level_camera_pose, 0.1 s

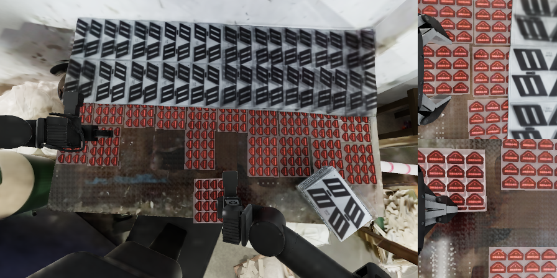R 67 731 -105, 3 99 14, 100 -3 1, 0. L -423 716 140, 0 99 16, 100 0 -1, 94. Camera 751, 0 99 17, 100 0 0
R517683224503599514600497501000 L394679285500599516600500499094

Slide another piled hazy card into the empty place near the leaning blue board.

R511683224502599514600498501000 L394679285501599516600500499094
